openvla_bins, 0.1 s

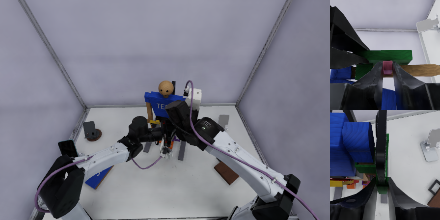R 98 27 663, 22 -40 89, 97 18 -16, 16. L 68 72 684, 99 -8 9, 0 74 68, 13. Camera 836, 0 -69 -72

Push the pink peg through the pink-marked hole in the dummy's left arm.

128 128 128 128 128 128 0 128 128 128 128 128 128 0
